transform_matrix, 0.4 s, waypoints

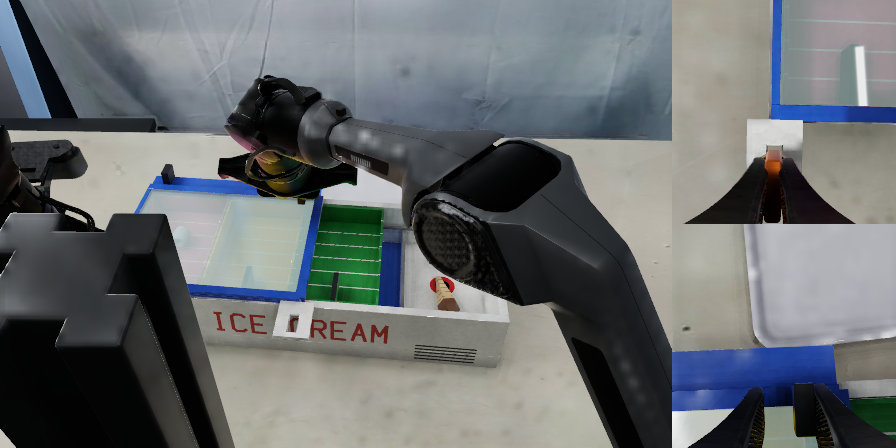R 452 23 111, 56 -5 -82, -7 -100 1, 25. L 266 237 136, 30 -3 -95, -7 -100 1, 8. Camera -157 -48 592, 75 2 -66, 3 -100 0
right matrix: 0.823 -0.072 0.564 0.452 -0.054 -0.997 -0.049 0.023 0.566 0.010 -0.824 0.111; gripper: 0.025
left matrix: 0.950 -0.072 0.304 0.266 -0.066 -0.997 -0.031 0.237 0.306 0.010 -0.952 0.136; gripper: 0.008

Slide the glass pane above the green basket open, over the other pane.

right matrix: 0.822 -0.072 0.564 0.451 -0.054 -0.997 -0.048 0.023 0.566 0.009 -0.824 0.111; gripper: 0.024
left matrix: 0.953 -0.070 0.296 0.266 -0.067 -0.998 -0.020 0.237 0.297 -0.001 -0.955 0.123; gripper: 0.000
